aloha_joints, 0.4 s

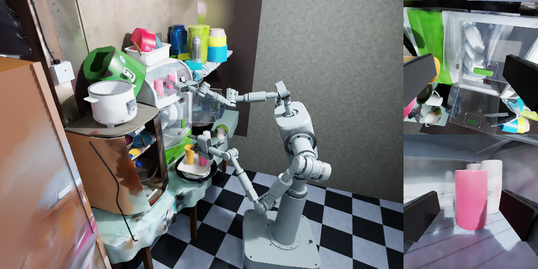R joints 11 82 47 -71 -34 90 55, 880 -386 632, 72 -70 3, -70 -72 -3, 82. L joints -127 -102 134 -112 9 49 -102, 705 -9 347, 78 -61 -14, 16 -2 99, 88. Base. Camera 461 1327 1238, 11 -85 -52, -99 -13 0
[-2.209, -1.789, 2.332, -1.953, 0.151, 0.852, -1.781, 1.00, 0.184, 1.431, 0.824, -1.242, -0.595, 1.571, 0.966, 0.94, 0.000, 0.000, 0.000]

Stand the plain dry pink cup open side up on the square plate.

[-2.209, -1.789, 2.332, -1.953, 0.151, 0.852, -1.781, 1.00, 0.195, 1.421, 0.840, -1.185, -0.587, 1.514, 0.977, 0.92, 0.000, 0.000, 0.000]
